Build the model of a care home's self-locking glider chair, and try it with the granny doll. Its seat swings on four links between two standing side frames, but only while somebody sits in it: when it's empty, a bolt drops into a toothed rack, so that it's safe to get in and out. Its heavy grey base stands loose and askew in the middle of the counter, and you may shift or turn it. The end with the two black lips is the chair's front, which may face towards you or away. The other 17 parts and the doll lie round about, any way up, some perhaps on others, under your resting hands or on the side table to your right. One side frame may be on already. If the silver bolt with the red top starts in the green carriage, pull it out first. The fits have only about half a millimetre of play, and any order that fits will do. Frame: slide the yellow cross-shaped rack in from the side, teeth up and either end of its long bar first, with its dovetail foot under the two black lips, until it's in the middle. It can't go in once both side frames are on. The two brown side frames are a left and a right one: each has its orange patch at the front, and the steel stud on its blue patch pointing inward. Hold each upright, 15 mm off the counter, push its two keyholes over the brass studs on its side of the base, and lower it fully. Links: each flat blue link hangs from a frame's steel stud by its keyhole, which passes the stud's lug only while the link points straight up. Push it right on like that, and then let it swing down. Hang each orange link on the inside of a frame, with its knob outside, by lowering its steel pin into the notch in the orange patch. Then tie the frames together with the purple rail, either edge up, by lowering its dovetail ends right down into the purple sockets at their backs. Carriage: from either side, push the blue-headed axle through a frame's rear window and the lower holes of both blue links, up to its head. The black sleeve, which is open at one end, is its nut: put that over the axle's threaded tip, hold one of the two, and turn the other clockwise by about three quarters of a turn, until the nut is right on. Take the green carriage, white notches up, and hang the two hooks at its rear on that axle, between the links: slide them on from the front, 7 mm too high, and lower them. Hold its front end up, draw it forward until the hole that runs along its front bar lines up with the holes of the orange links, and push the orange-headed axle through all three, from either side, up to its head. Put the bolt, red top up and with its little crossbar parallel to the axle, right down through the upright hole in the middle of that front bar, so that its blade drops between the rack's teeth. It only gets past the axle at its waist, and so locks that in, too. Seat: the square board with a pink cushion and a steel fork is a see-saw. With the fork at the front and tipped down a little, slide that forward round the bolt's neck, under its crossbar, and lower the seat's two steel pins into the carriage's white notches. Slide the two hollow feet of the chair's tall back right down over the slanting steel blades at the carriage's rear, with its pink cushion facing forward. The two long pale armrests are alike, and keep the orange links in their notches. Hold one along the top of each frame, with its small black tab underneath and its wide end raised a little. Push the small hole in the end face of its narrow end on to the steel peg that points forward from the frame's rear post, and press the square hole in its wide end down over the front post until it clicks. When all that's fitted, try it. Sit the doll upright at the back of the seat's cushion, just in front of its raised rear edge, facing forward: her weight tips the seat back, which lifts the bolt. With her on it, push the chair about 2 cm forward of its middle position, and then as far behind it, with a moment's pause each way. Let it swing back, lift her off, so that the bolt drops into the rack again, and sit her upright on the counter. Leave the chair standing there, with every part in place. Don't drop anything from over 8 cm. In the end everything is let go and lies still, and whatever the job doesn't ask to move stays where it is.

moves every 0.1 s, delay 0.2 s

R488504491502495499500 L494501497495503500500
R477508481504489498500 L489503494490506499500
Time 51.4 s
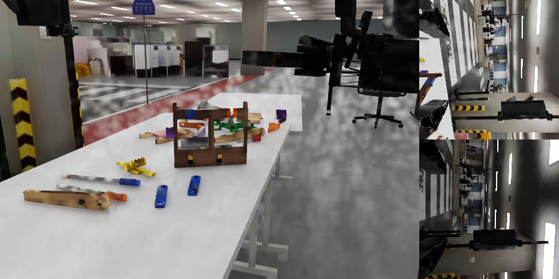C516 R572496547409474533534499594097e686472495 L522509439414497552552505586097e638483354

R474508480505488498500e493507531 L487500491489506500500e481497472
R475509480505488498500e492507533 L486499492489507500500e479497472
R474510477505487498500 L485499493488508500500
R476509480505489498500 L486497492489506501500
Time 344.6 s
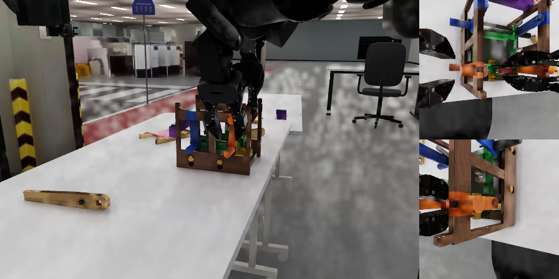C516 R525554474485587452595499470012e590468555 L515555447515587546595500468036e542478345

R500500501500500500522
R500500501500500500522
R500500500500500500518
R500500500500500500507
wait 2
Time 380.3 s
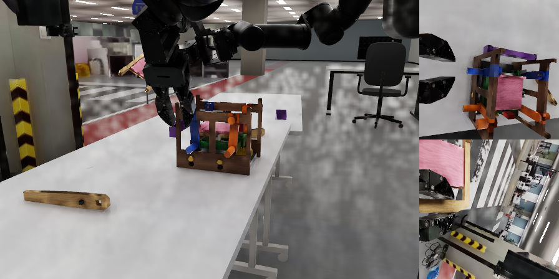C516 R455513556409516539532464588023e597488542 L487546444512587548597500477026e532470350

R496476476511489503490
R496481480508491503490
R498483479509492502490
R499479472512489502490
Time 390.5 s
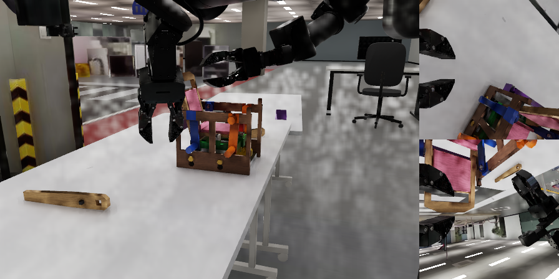C516 R499521489412517455478403506033e619472560 L477552431488587547596499526035e539475346

L488510483500481499500
L488510484500481499500
L489510482500481499500
L489510483500481499500
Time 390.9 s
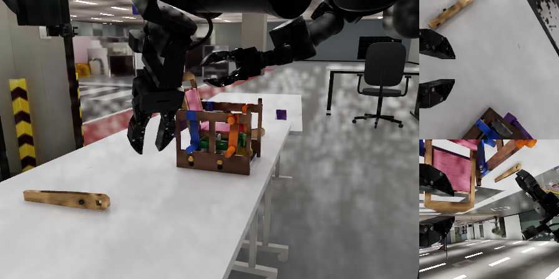C516 R499521489412516455478403506033e619471560 L471556424476588542585499552035e543481347

L489511482500481499500
L489510483501481499500
L489510482500481499500
L489510483500481498500
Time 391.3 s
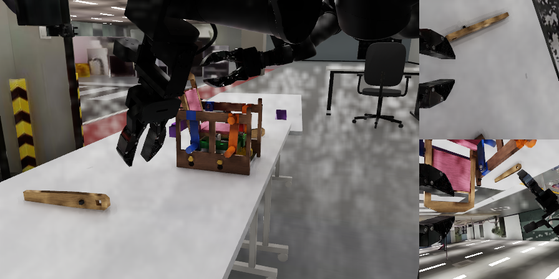C516 R499521488412516455478403506033e620471560 L466560417465588533568499573035e548488351

L491510485501482498500
L492508486501485499500
L494507489500488499500
L497504494500493499500
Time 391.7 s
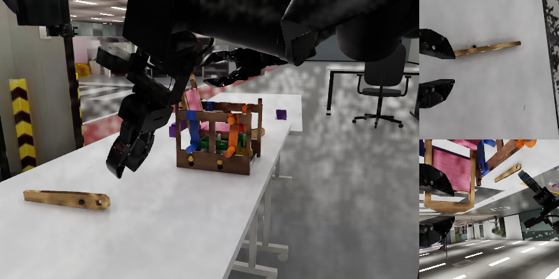C516 R499521488412516455478403506033e620471560 L461563411459588523547499588035e551494358

L499504496501495499500e500500499
L497504493500494500500e500499498
L496505491499494500500
L497504494500494499500
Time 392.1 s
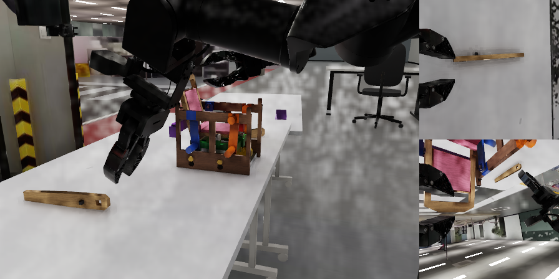C516 R499521488412516455478403506033e620471560 L459565408457588519536498593035e552496361

L498504495500494499500
L497504495500494500500
L498502497501496500500
L501502498e499498496
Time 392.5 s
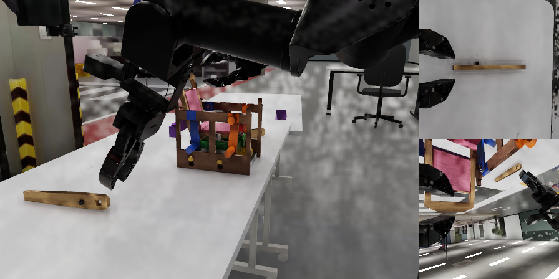C516 R499521488412516455478403506033e620471560 L457566405456589514528499596035e552497363

Le498497495
L501502497
hold
hold
